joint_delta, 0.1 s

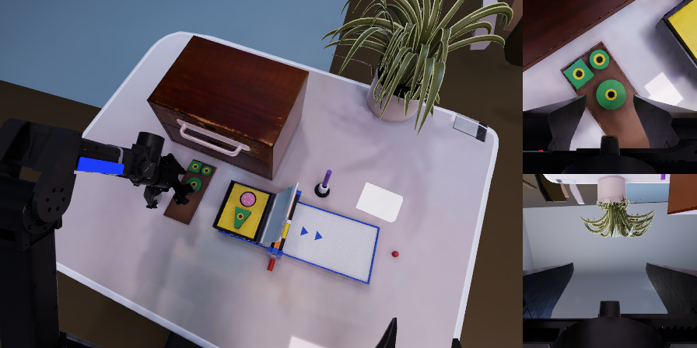R joints -3 -4 -1 -5 -4 1, 243 -268 308, 98 2 -18, -2 100 4, 90. L joints 8 134 70 -1 22 -139, 436 284 48, 33 -27 -91, -61 -79 1, 63. Camera 225 -25 803, 36 14 -92, 32 -95 -2

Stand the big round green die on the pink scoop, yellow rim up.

L502504502506503496499
